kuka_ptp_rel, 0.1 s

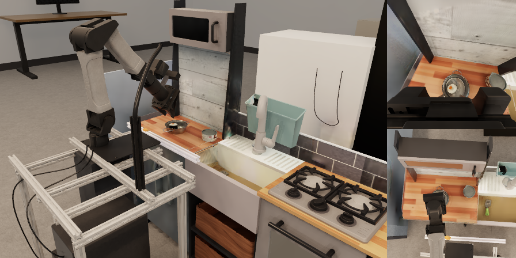R joints 10 86 37 4 0 -1, 344 58 183, 70 12 -71, 17 -98 0, 43. Camera -437 -950 679, 62 67 -40, 74 -68 0

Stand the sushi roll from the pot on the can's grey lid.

PTP_REL {A1 -0.17, A2 0.44, A3 -0.02, A4 0.28, A5 -0.11, A6 -0.12}
GRIP(42.3)
